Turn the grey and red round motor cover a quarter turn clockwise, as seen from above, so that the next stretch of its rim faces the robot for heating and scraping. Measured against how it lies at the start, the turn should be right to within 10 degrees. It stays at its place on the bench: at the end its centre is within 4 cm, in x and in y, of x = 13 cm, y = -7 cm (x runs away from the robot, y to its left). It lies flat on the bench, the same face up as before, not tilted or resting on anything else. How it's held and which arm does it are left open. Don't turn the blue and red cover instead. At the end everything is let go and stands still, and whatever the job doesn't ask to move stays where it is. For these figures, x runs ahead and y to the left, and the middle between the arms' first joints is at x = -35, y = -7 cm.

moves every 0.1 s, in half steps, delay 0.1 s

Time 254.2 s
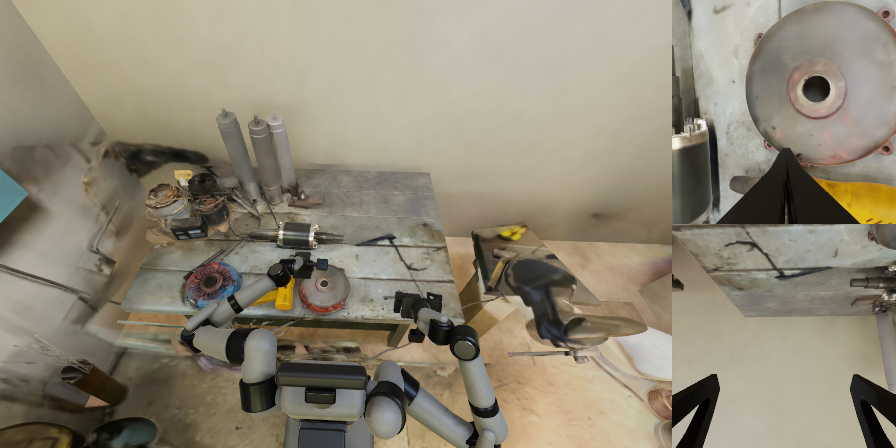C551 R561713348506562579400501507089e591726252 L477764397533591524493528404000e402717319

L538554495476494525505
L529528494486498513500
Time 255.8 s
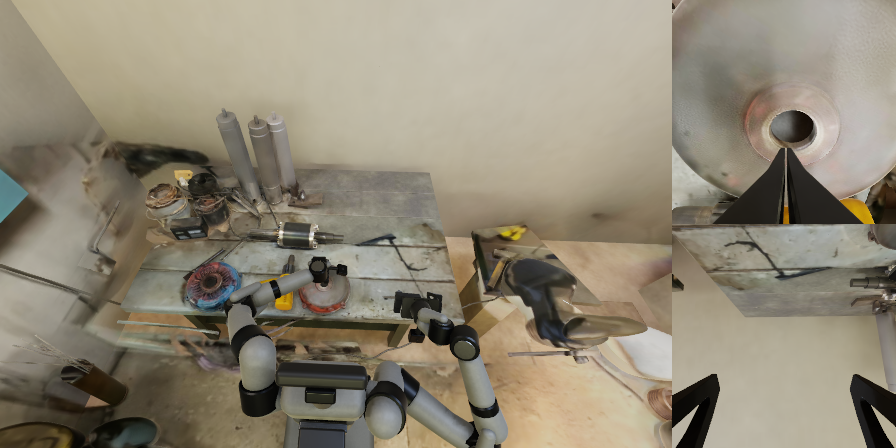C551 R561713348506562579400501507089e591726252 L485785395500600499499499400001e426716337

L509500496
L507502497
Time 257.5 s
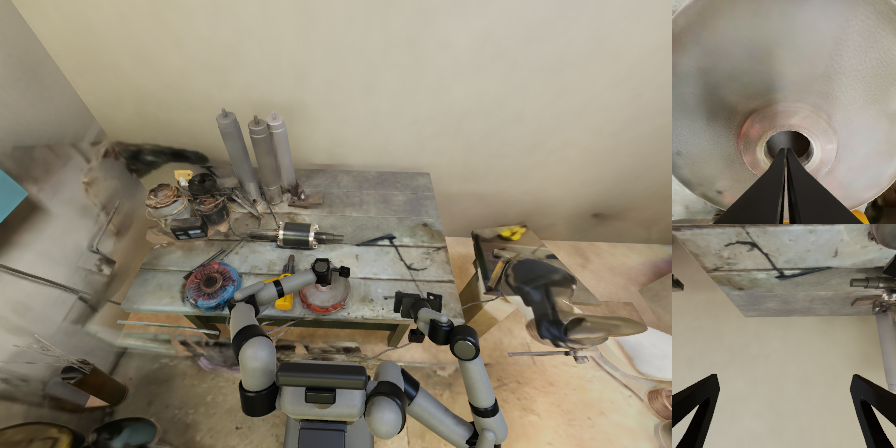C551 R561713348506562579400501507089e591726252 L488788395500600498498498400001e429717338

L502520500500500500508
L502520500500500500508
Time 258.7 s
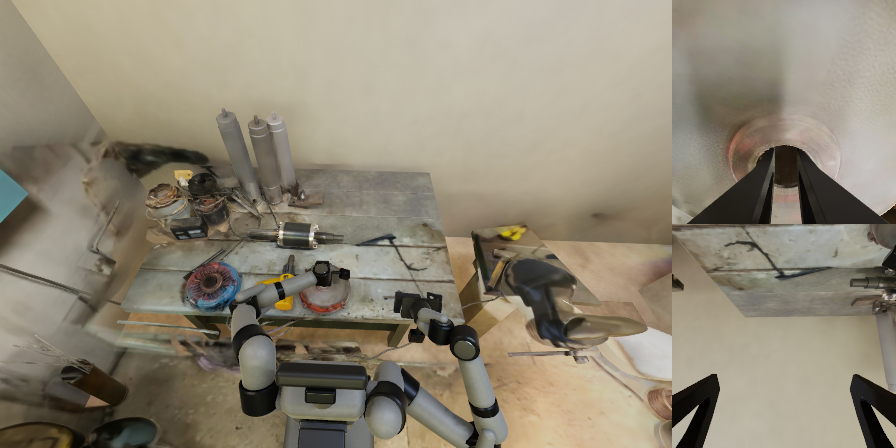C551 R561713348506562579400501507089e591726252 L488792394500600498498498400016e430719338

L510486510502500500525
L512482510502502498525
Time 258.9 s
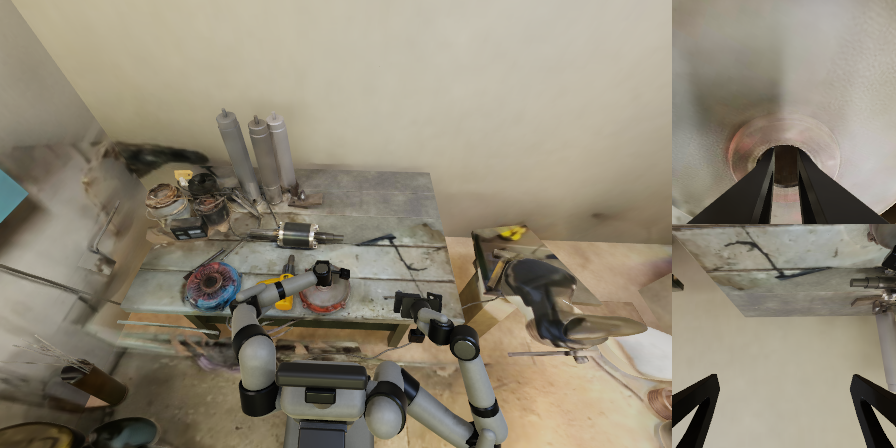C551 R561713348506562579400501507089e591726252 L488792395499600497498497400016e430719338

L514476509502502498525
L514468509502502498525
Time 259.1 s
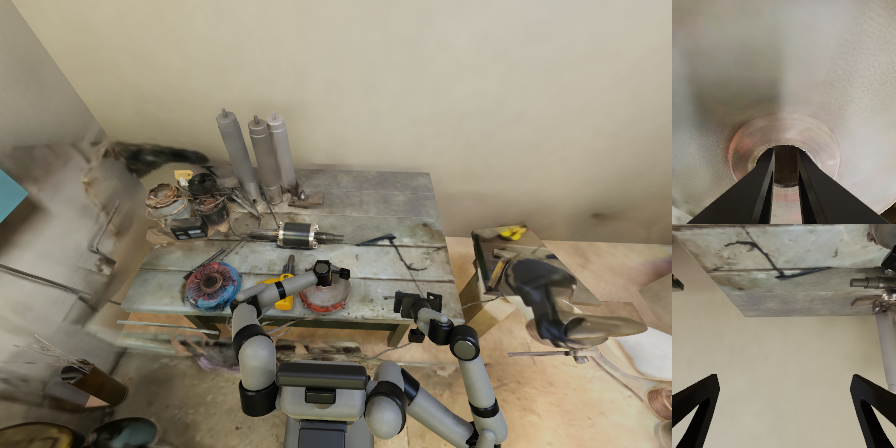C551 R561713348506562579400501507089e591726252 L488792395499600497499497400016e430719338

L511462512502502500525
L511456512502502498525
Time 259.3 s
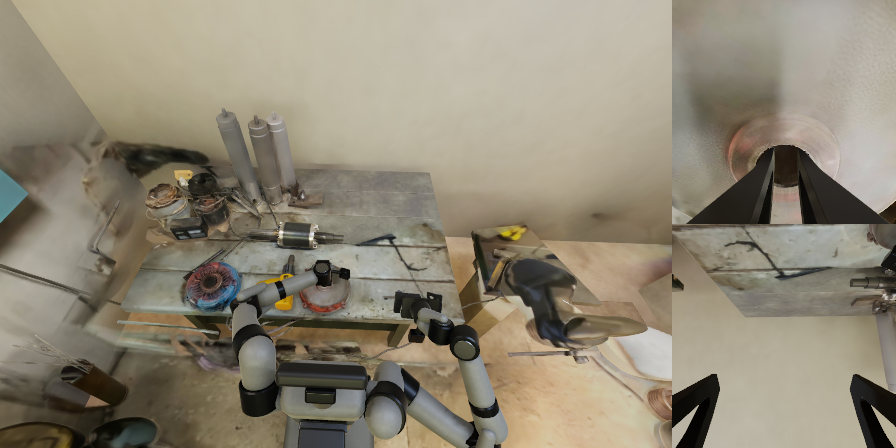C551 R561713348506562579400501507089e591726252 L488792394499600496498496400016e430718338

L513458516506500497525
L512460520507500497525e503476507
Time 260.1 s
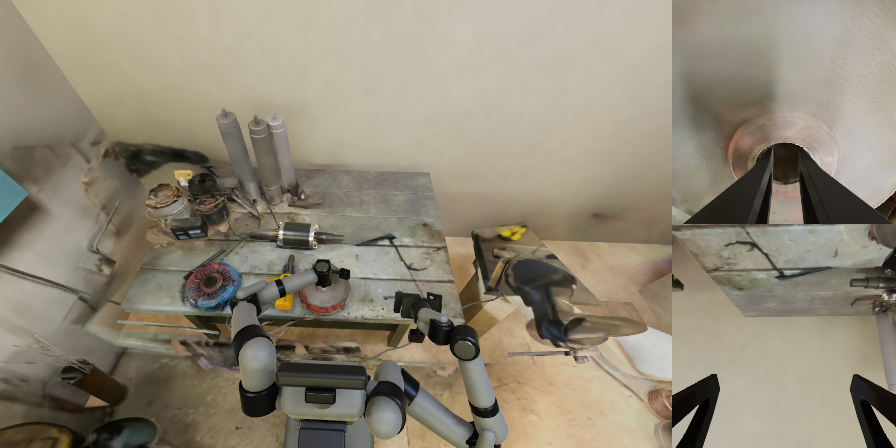C551 R561713348506562579400501507089e591726252 L488790393498600494498494400018e430716339

L511474516507500497523
L509486506504502497520
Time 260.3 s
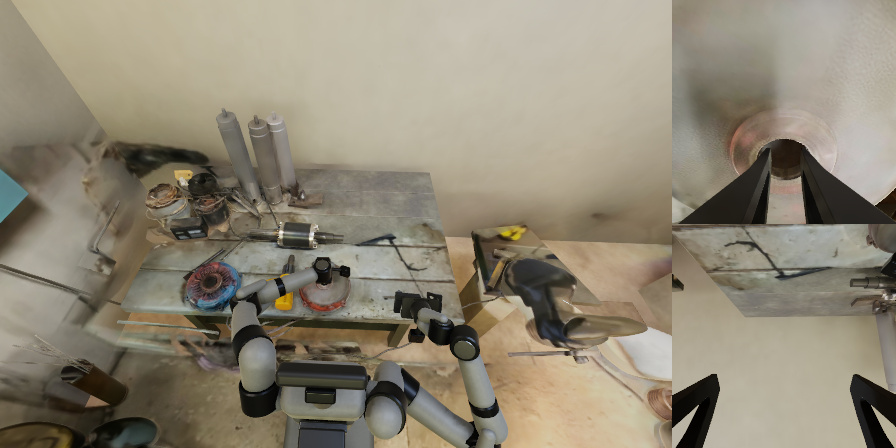C551 R561713348506562579400501507089e591726252 L488788395499600496499496400021e431715339

L507492503502502500520
L501494504502500500520
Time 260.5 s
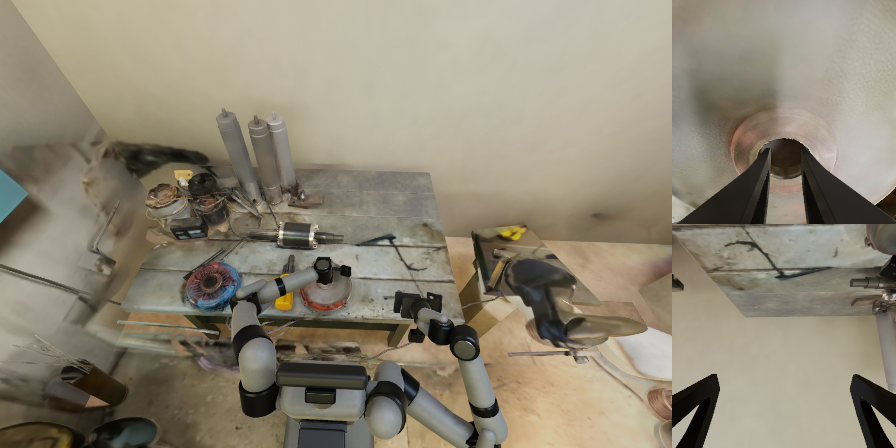C551 R561713348506562579400501507089e591726252 L489787395500600497498497400021e431715339

L501496504502500500520
L502498502500500500520
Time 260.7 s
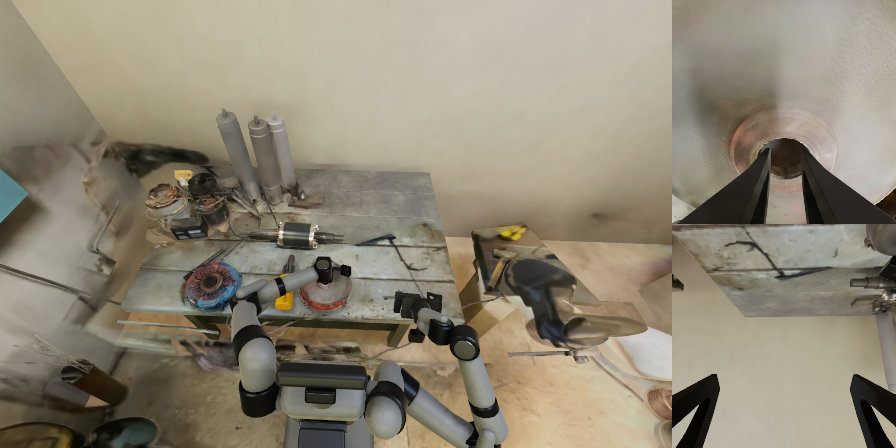C551 R561713348506562579400501507089e591726252 L489787395500600497498497400022e431715339

L500498502500500500519
L500496502502500500518
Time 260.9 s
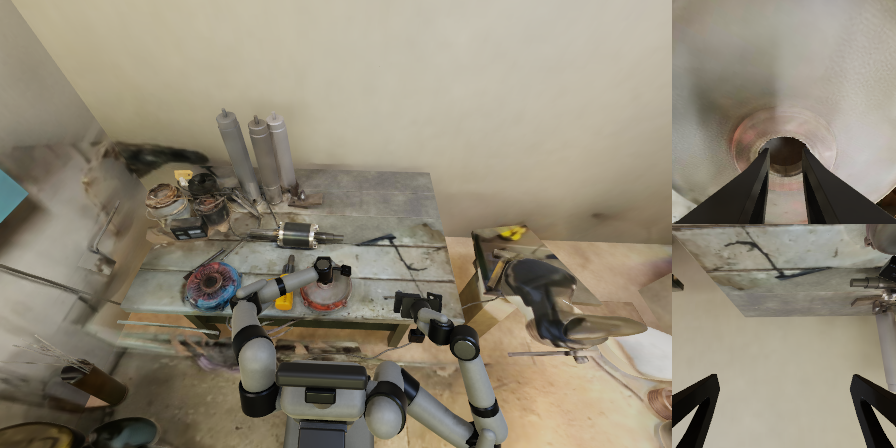C551 R561713348506562579400501507089e591726252 L489787396500600497498497400023e431715339

L500496502502500500518
L502498500500500500518
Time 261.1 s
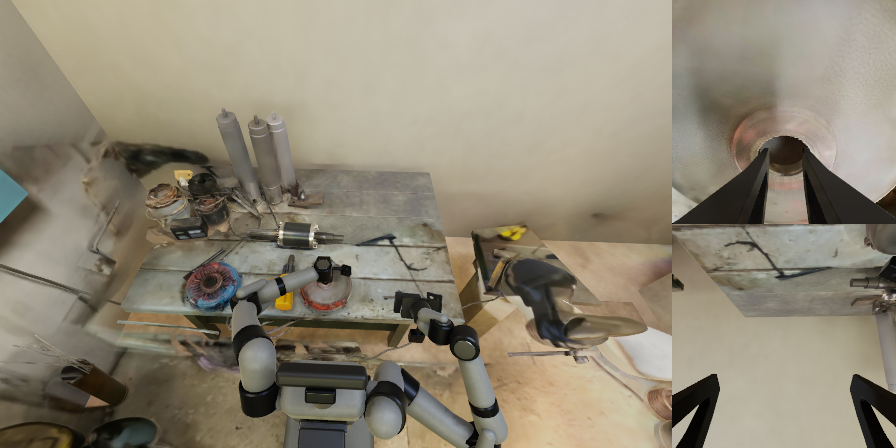C551 R561713348506562579400501507089e591726252 L490786396500600497498497400024e431715339

L500500500500500500517
L498500500500500500516
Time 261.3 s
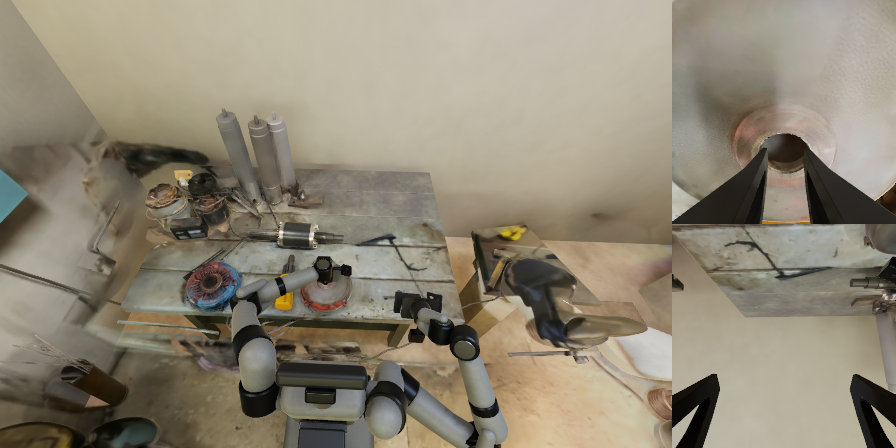C551 R561713348506562579400501507089e591726252 L490784397500600499498499400033e431714339

L490534478493500503500
L486544472489498504500
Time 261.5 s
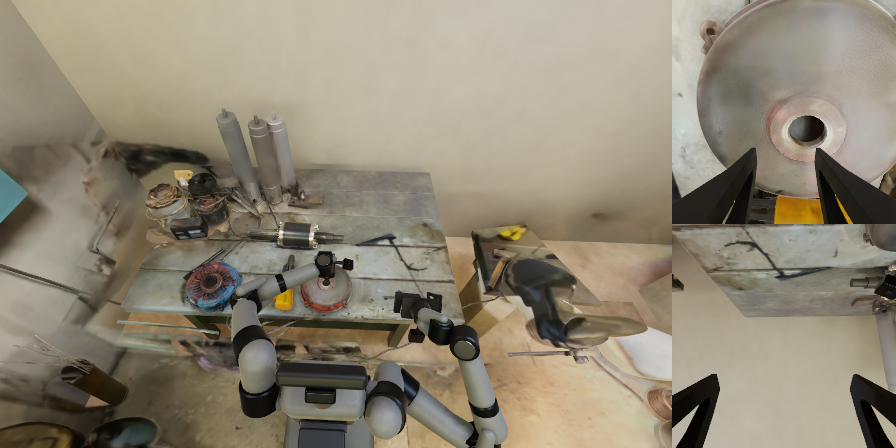C551 R561713348506562579400501507089e591726252 L492780399501600503497503400041e431713340

L489528484492498502500
L493510495
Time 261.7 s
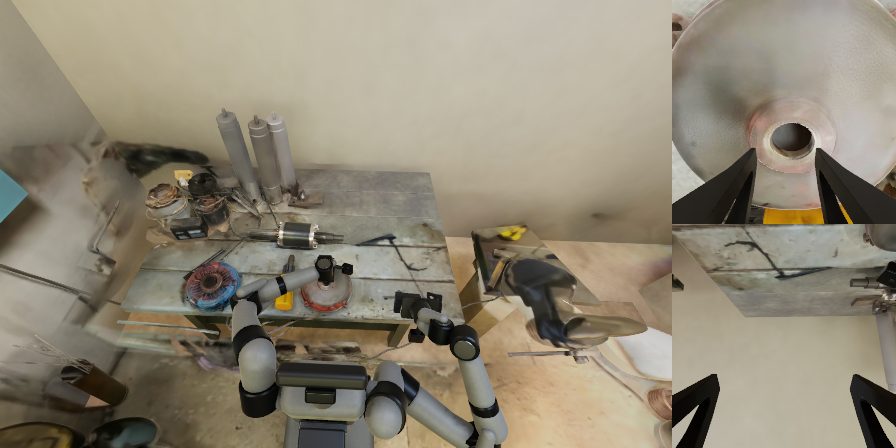C551 R561713348506562579400501507089e591726252 L491785397500600499497499400041e431714340

L497502496498516500500
L500500498500532500500
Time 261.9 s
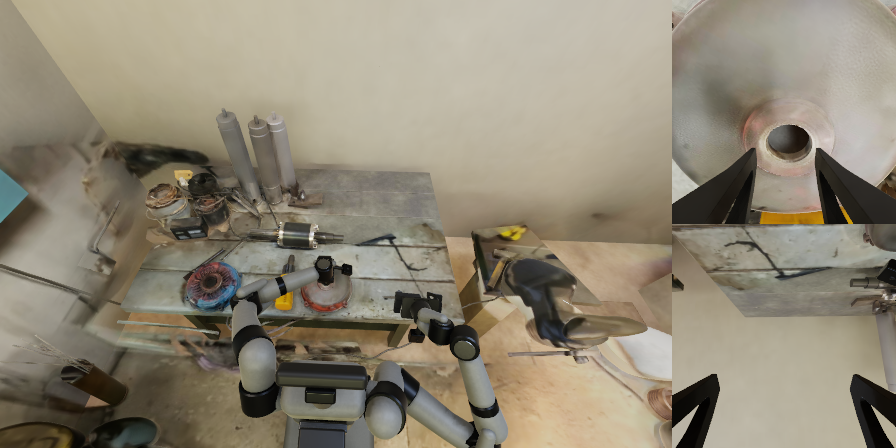C551 R561713348506562579400501507089e591726252 L491785396500600499495499400041e431714339

L496500499500540502500
L497500496498540502500
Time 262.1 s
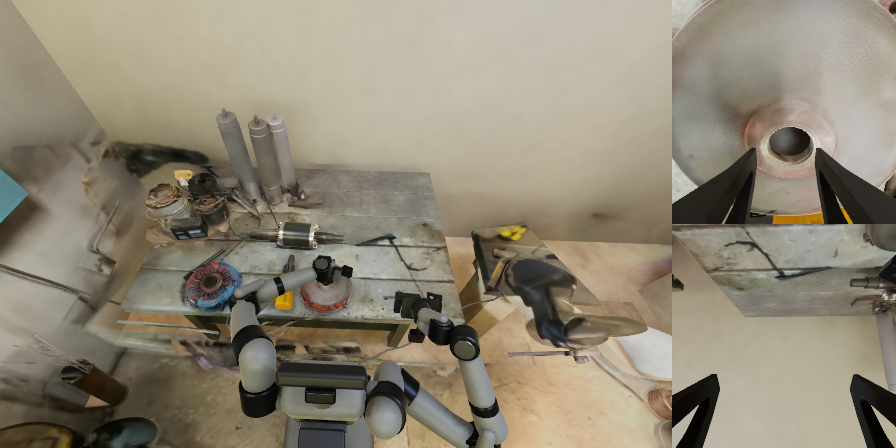C551 R561713348506562579400501507089e591726252 L491786397501600499483499401041e429714339

L499500496498540502500
L499500496500540502500
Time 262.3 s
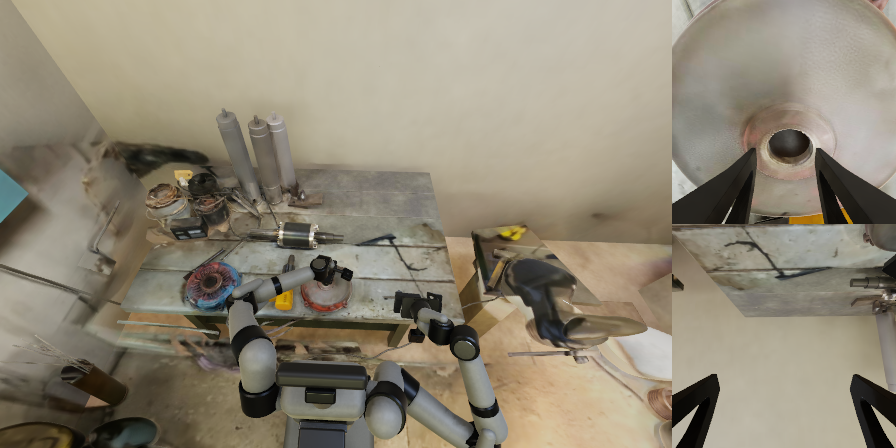C551 R561713348506562579400501507089e591726252 L492785396501600499469499405041e428713338

L499502494500540502500
L497502496498538502500
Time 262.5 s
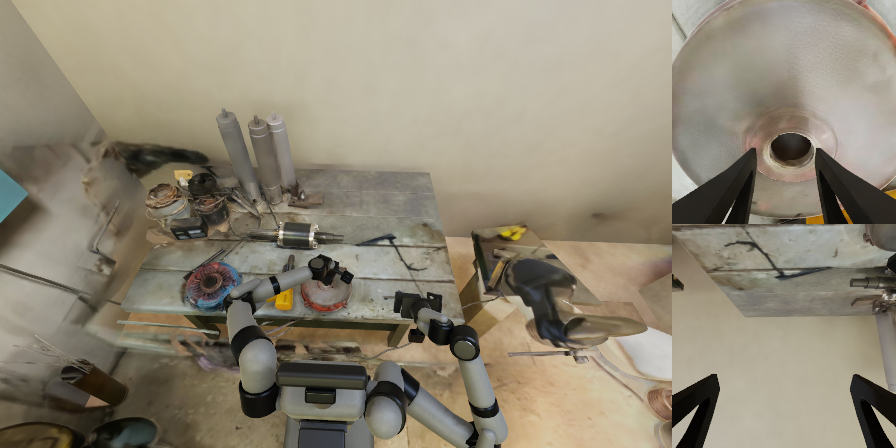C551 R561713348506562579400501507089e591726252 L493785396501600499456499410041e427712338

L500502498498540502500
L498502498498538502500
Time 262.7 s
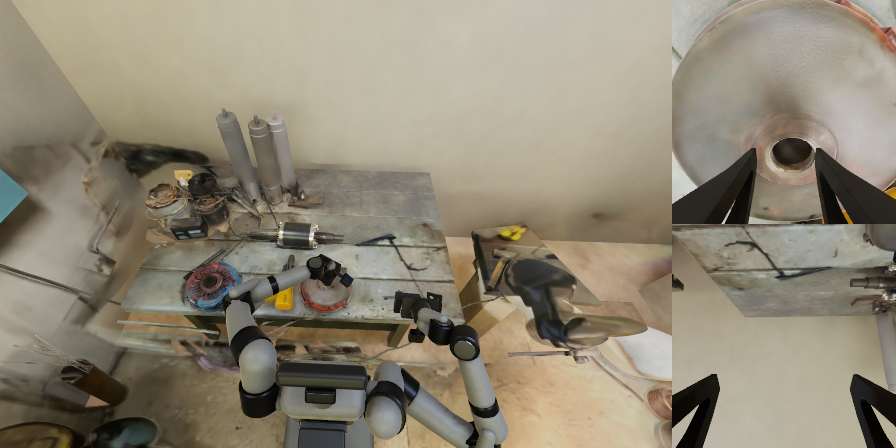C551 R561713348506562579400501507089e591726252 L494785395501600499443500418041e426711338

L498500498500538502500e500482502
L498498500500538502500e503482504
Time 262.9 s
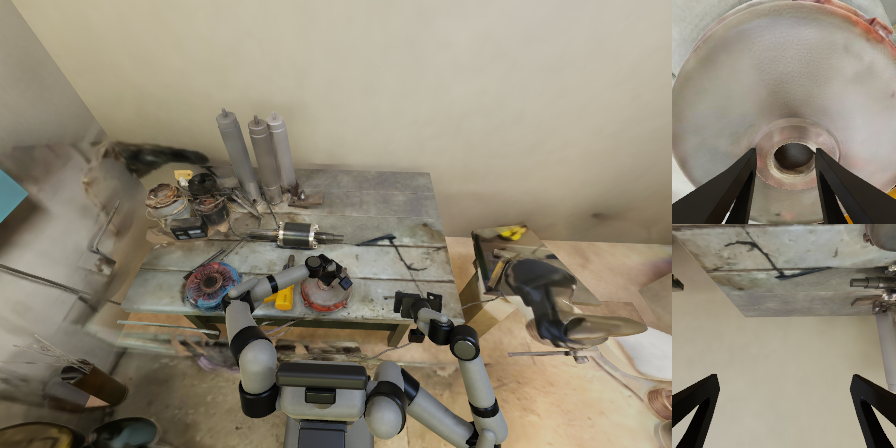C551 R561713348506562579400501507089e591726252 L494786395501600498432499427041e426710338

L499498504502540502500
L502500502500540500500
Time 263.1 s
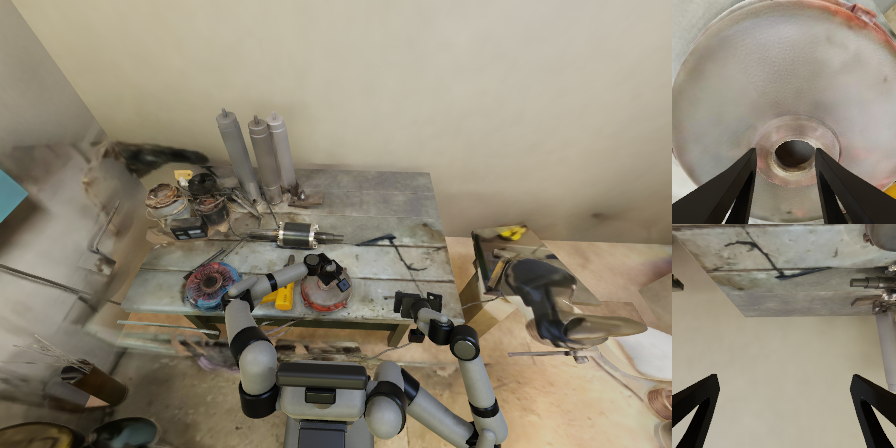C551 R561713348506562579400501507089e591726252 L494786394500600498422499437041e426709338

L503500504502538500500
L507496505502538500500
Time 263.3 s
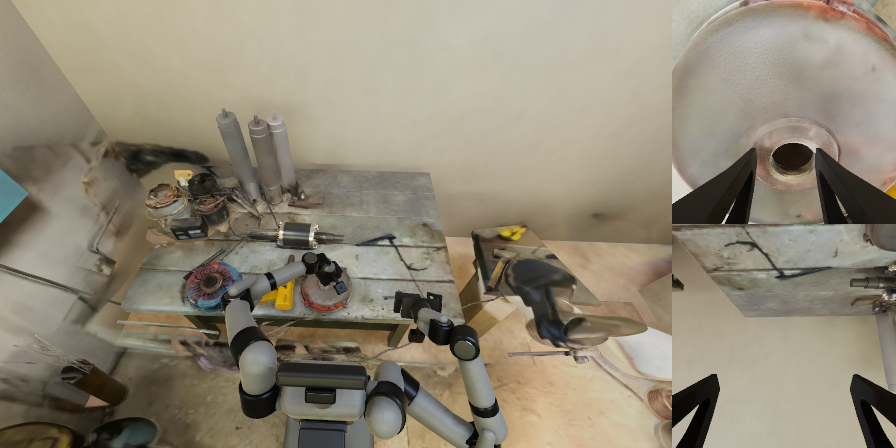C551 R561713348506562579400501507089e591726252 L494786394499600498414498448041e427708338

L507494505502540500500
L505496505502540500500
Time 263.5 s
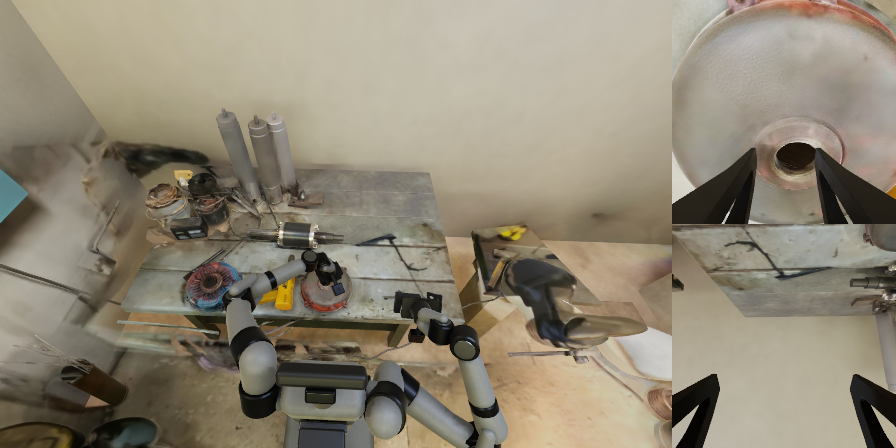C551 R561713348506562579400501507089e591726252 L494786394499600498408498461041e428708339

L505496505502540500500
L505496503502540498500
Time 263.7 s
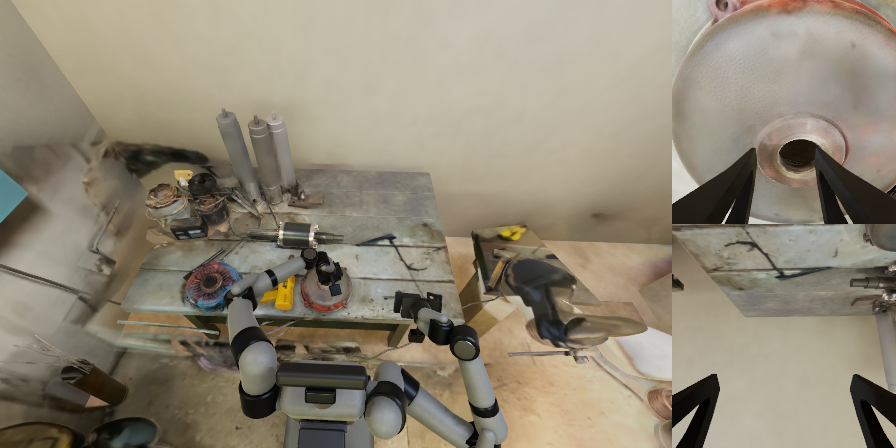C551 R561713348506562579400501507089e591726252 L494786394499600498403498474041e429708340

L505496503502540498500
L505496505502540500500
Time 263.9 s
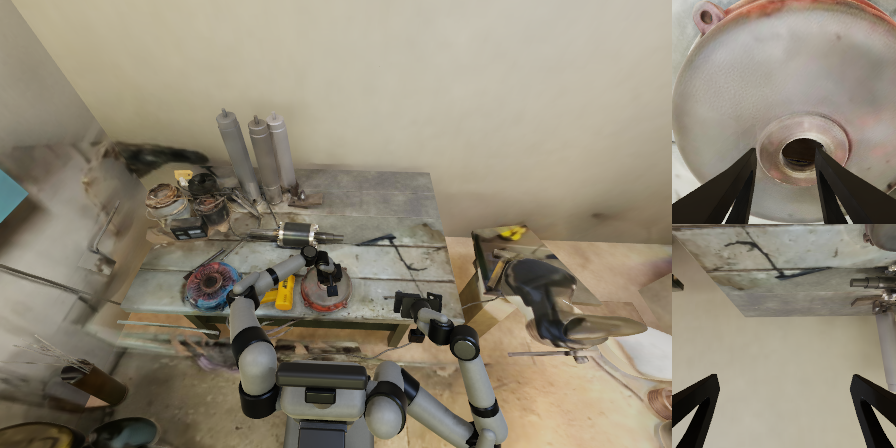C551 R561713348506562579400501507089e591726252 L494786394499600499401499489041e431708340

L505506503500524500500
L506512501500508498500
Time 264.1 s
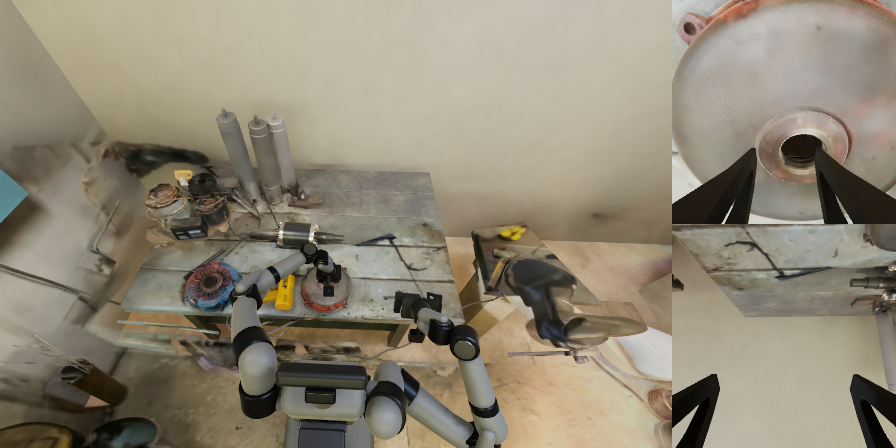C551 R561713348506562579400501507089e591726252 L494786394499600499400499501041e432708341

L500516500
L498516498
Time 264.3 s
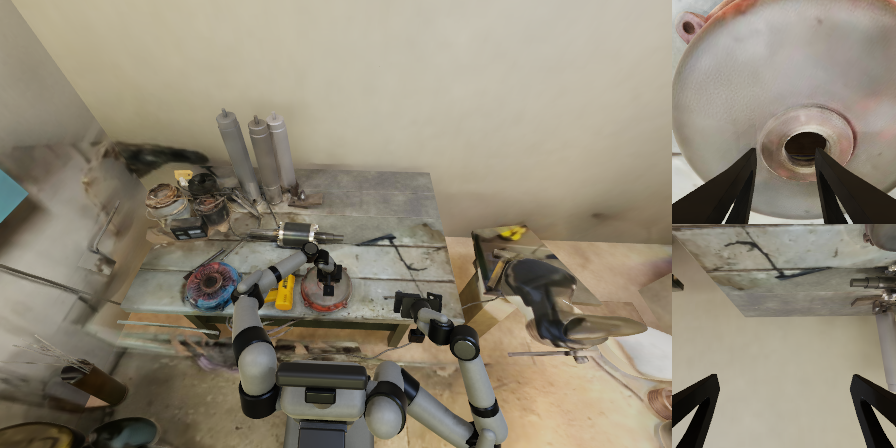C551 R561713348506562579400501507089e591726252 L495787395499600500400499502041e433708341

L497514496
L495512497
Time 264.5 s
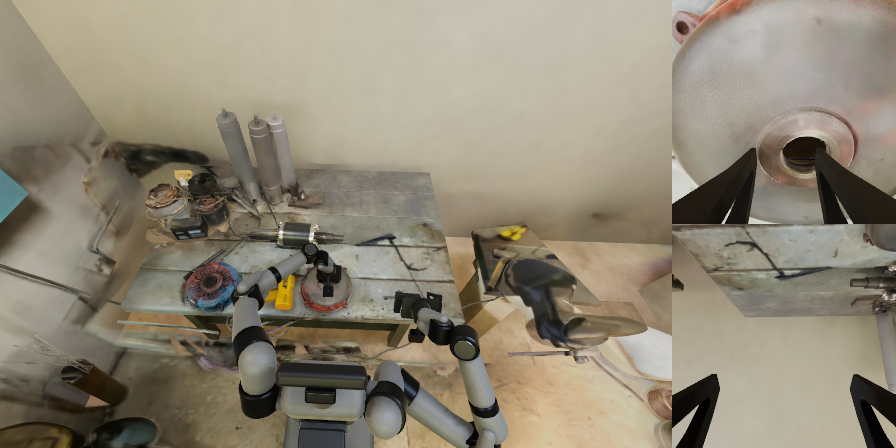C551 R561713348506562579400501507089e591726252 L494788395499600500400499502041e433709341

L493514497
L493514495
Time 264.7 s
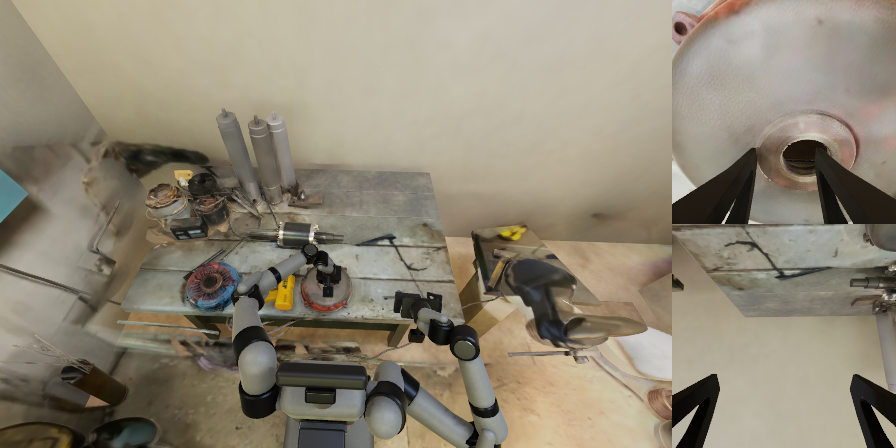C551 R561713348506562579400501507089e591726252 L494789395500600500400500502041e433709341

L493510495
L493510495
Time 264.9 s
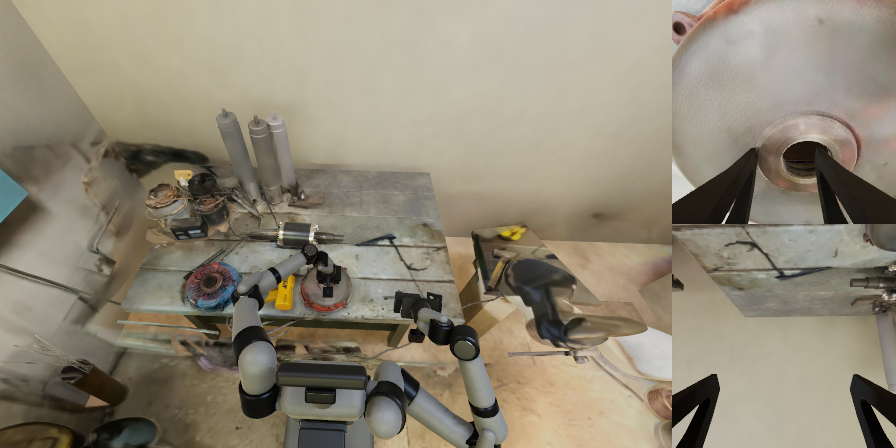C551 R561713348506562579400501507089e591726252 L494789395500600500400500503041e433709341

L493510495
L493510497
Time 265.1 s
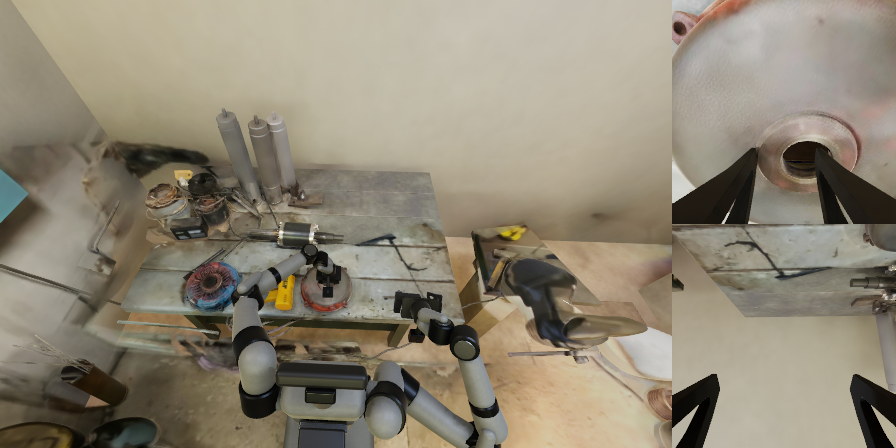C551 R561713348506562579400501507089e591726252 L494789395500600500400500503041e433709341

L491510498
L493510495
L495510495
L495510495
L495496495
L495484495
L491484498498484502464
L492490502500468502464
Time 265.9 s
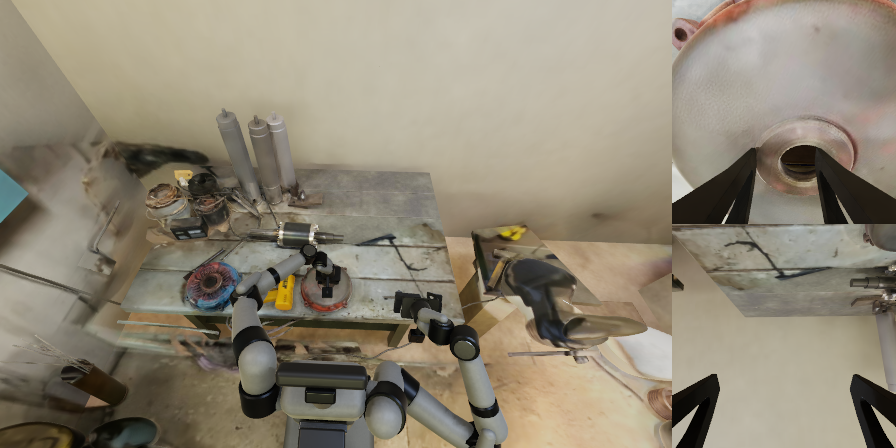C551 R561713348506562579400501507089e591726252 L494788394501600499400501500035e432709341

L493494503500462502478
L490496502500462502500
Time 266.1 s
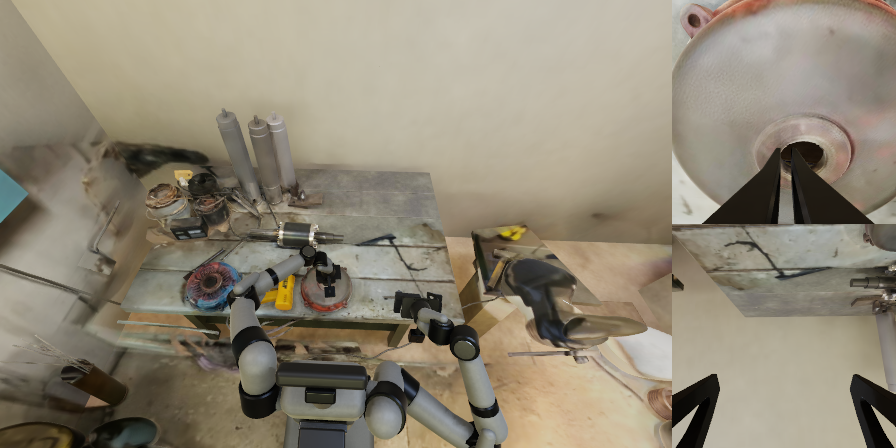C551 R561713348506562579400501507089e591726252 L494788394501600500401501488004e430709340

L492496500500462502506
L493496497498462502505
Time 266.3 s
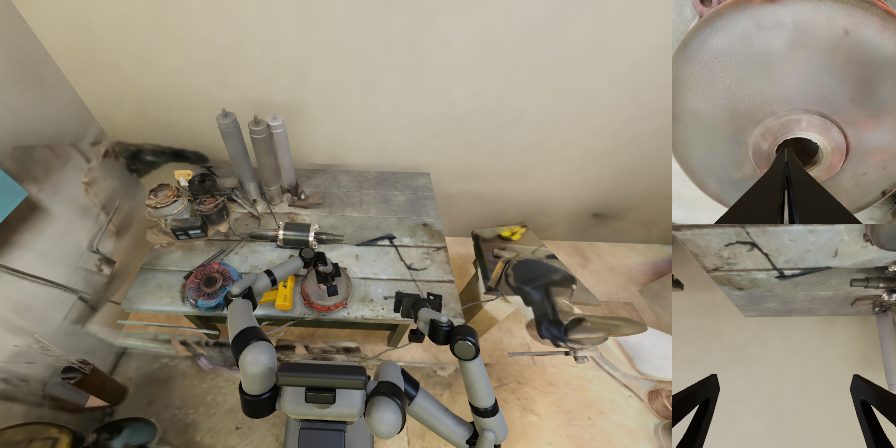C551 R561713348506562579400501507089e591726252 L493787395501600500403501474001e428708339

L492496500498462502505
L494496499498462502505
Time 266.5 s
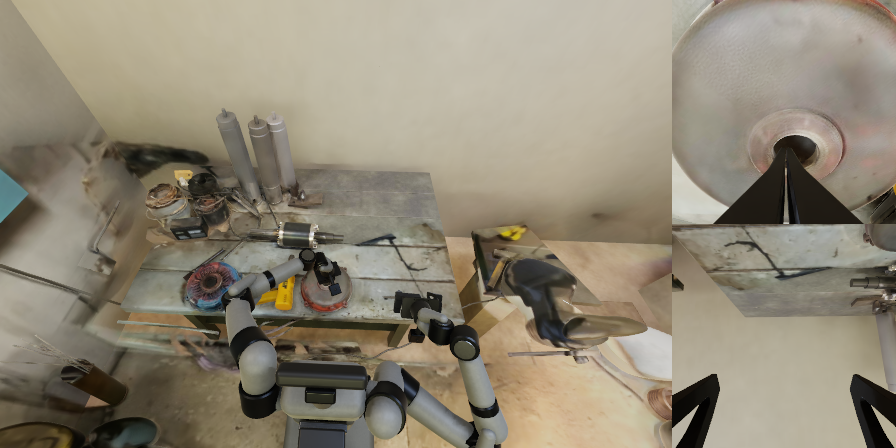C551 R561713348506562579400501507089e591726252 L493786396500600500408500461001e427708339

L495498497498464502500
L495498497498464500500
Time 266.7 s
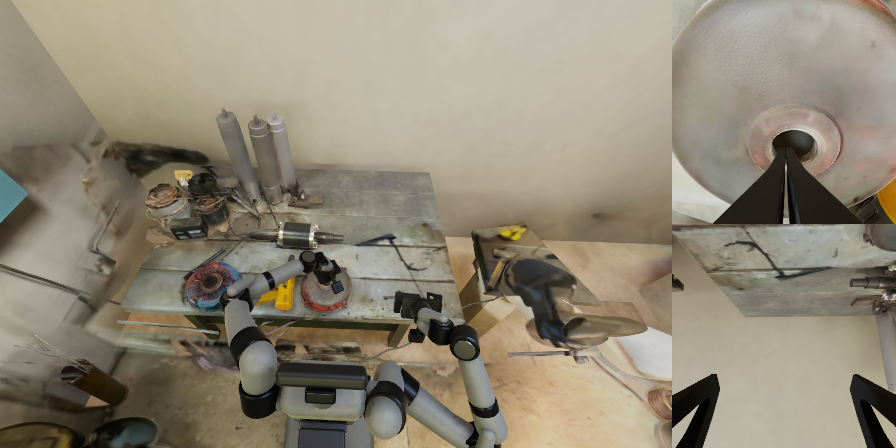C551 R561713348506562579400501507089e591726252 L492786396500600501414500449001e426708338

L495498495498462500500
L493500495496462503500
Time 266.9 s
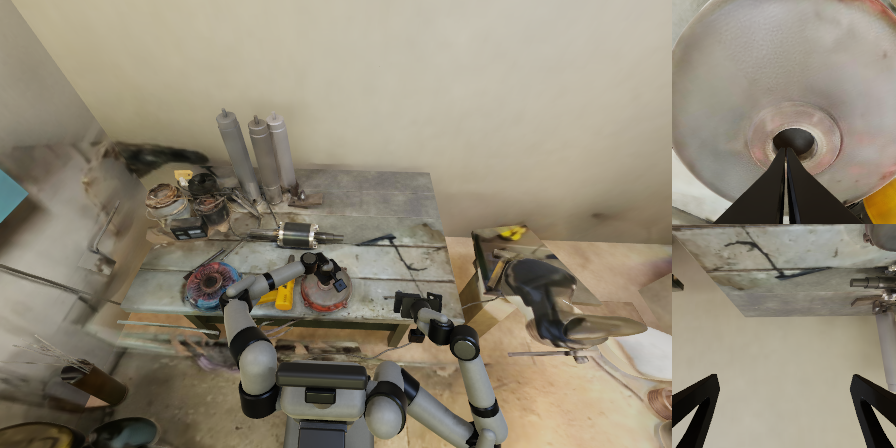C551 R561713348506562579400501507089e591726252 L492786396500600501422501437001e425708338

L495500495496464501500
L499498494498464500500
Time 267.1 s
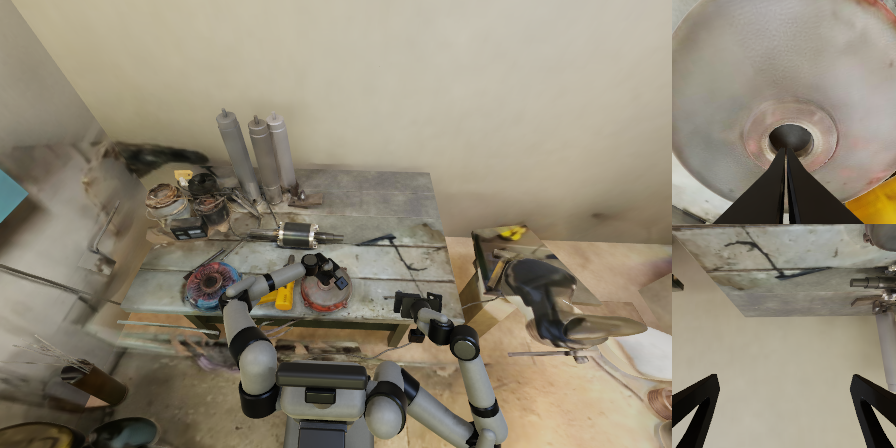C551 R561713348506562579400501507089e591726252 L491785397499600500432500427001e425708338

L503498493498464500500
L501498494498462500500
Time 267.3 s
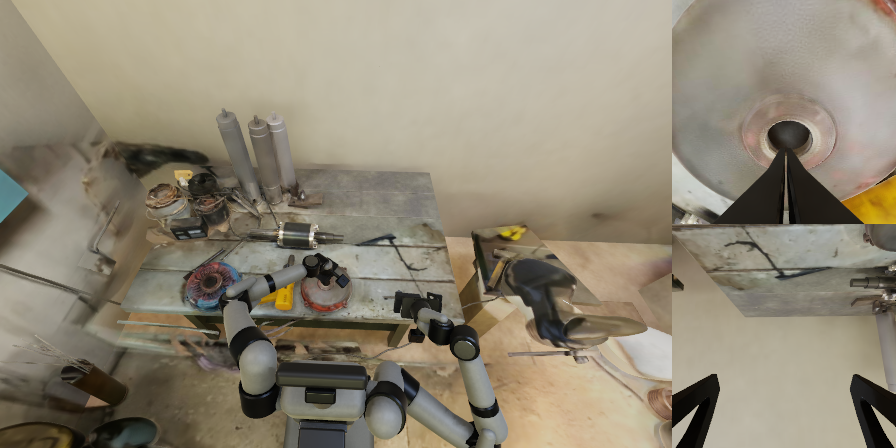C551 R561713348506562579400501507089e591726252 L490785397499600500442500418001e425709338

L503498493498462498500
L509498492498466498500
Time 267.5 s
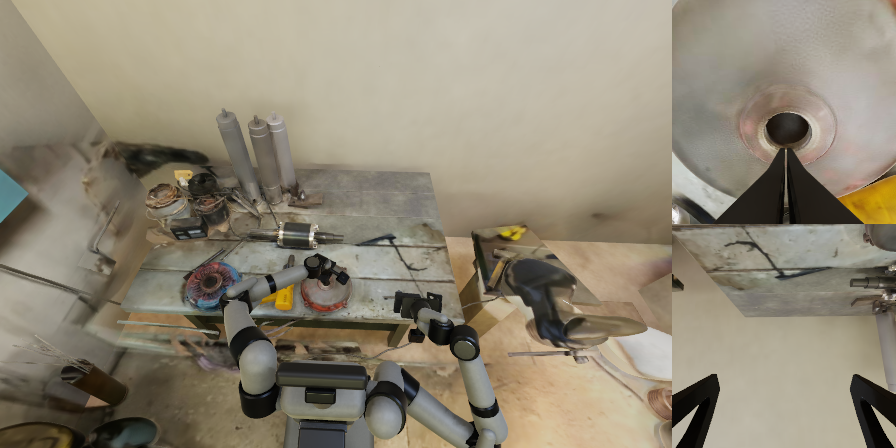C551 R561713348506562579400501507089e591726252 L488785397499600500455500411001e425709338

L509498496498464498500
L509496496500464498500
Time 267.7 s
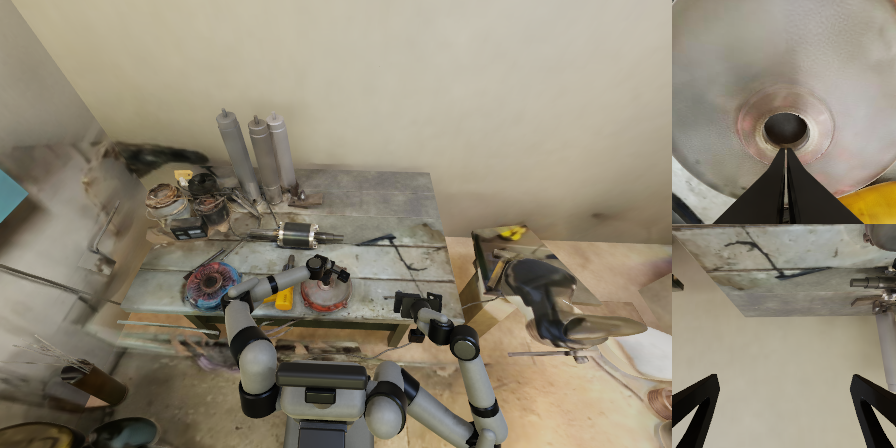C551 R561713348506562579400501507089e591726252 L488785397498600499467499406001e426710338

L510494498500464498500
L508492500500464498500
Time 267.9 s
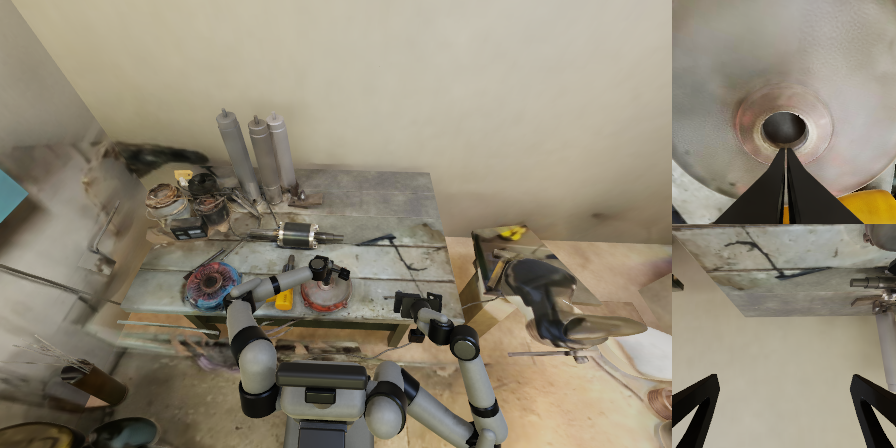C551 R561713348506562579400501507089e591726252 L488785396498600499480498402001e428711338

L511494502500478498500
L508498500502494498500
